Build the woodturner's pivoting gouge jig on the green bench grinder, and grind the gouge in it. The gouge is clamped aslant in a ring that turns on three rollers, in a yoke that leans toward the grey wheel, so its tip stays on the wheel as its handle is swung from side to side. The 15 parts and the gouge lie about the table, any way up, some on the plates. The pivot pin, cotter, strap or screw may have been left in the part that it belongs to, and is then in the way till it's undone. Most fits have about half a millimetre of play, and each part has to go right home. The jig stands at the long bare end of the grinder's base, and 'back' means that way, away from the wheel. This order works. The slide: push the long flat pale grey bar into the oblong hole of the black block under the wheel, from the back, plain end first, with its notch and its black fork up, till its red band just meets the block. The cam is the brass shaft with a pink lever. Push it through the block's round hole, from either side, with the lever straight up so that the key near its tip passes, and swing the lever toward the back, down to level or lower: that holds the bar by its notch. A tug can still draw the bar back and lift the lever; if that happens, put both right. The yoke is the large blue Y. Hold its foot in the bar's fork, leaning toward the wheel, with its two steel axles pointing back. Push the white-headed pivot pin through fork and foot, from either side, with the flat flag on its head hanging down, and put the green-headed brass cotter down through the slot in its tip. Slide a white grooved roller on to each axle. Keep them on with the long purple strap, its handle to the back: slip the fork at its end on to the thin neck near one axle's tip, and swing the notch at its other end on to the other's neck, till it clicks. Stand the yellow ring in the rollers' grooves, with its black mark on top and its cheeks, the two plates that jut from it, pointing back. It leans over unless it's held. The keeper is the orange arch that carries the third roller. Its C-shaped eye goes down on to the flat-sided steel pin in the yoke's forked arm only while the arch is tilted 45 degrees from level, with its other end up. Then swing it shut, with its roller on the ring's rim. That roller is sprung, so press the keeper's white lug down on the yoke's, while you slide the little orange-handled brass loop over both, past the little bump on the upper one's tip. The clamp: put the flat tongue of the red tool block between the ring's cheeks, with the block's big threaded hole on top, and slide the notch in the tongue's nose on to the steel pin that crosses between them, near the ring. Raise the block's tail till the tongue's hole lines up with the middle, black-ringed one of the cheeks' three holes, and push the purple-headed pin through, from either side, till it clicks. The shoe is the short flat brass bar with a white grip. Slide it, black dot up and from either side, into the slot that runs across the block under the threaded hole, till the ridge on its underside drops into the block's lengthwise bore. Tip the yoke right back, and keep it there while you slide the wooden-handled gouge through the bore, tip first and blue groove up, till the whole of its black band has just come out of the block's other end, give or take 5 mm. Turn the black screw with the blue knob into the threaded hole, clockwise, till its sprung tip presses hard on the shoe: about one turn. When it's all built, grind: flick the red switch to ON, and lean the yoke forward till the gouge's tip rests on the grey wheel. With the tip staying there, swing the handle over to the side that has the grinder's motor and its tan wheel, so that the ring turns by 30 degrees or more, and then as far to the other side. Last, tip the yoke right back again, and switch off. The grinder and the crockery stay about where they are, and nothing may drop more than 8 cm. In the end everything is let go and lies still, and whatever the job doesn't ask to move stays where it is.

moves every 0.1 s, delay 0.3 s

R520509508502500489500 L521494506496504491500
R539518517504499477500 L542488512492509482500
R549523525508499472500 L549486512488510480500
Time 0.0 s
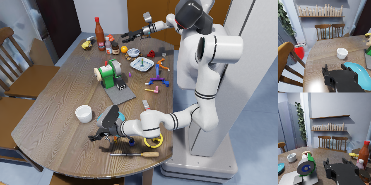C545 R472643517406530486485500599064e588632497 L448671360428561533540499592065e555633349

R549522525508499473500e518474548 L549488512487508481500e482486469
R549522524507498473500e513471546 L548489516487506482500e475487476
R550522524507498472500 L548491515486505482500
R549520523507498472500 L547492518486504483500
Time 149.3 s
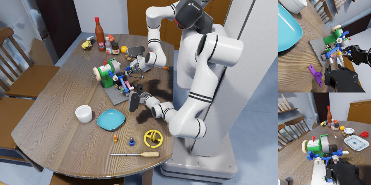C545 R480670459458571557587515546029e516589460 L493683439465543583519416551037e540620329

R497500499498496500490
R495499500500496502490
R495497501503498503490
R496496503505500504490
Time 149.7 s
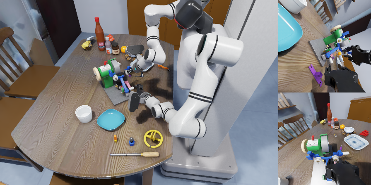C545 R480670459458574553586515548029e515588462 L493683439465543583519416551037e540620329

R499497503504502502490
R501498505503504501490
R503500505501505499490
R505501504499504497490
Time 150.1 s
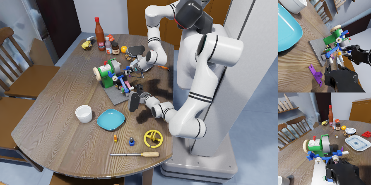C545 R479670458455570555586516549029e516588460 L493683439465543583519416551037e540620329

R503502502497501497490
R502502500496499497490
R499501500498498500490
R496499500501497502490
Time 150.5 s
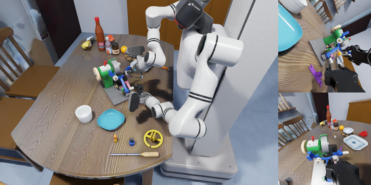C545 R480670459459572556588515546029e516589460 L493683439465543583519416551037e540620329

R498499501
R500499502502500500490
R500499502
hold
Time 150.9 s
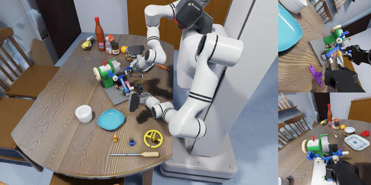C545 R480670459457572554586516548029e515588461 L493683439465543583519416551037e540620329

hold
hold
hold
R500499502
